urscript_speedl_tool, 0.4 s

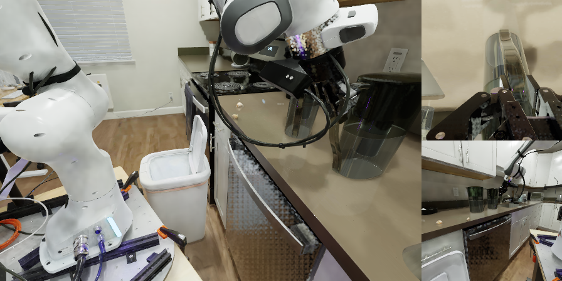R 282 172 430, 52 84 13, -20 -2 98, 25. Camera 349, 0 48 88, 100 0 0

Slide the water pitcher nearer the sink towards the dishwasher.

speedl(in_tool([0.002, 0.000, -0.001, 0.00, 0.00, 0.01]), a=5)
rq_move(254)
